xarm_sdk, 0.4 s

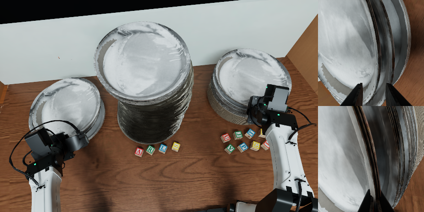R 380 -380 201, 59 -18 -79, -75 24 -62, 4. L 339 368 158, 62 10 -78, -74 -23 -63, 24. Camera 54 11 912, 46 -3 -89, -10 -99 -2
right.set_servo_cartesian([379.6, -379.6, 200.9, -141.8, 0.3, -107.6])
right.set_gripper_position(41)
left.set_servo_cartesian([339.0, 367.8, 157.6, -141.2, -4.0, -75.8])
left.set_gripper_position(222)

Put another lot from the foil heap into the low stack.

right.set_servo_cartesian([379.3, -376.0, 192.0, -141.7, 0.2, -107.5])
right.set_gripper_position(158)
left.set_servo_cartesian([359.0, 370.5, 131.9, -141.6, -4.1, -75.8])
left.set_gripper_position(215)
